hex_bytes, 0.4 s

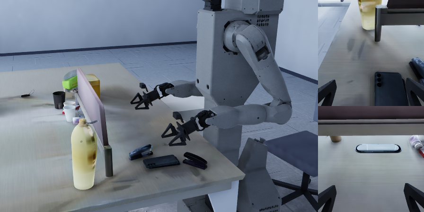R -143 731 2020, -87 35 -34, -36 1 93, 89. L 39 737 1556, -87 38 -32, -35 1 94, 89. Camera 887, 0 34 94, 100 0 0

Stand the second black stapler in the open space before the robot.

80080080080080080003A7EE8EA87382D7FB79702B
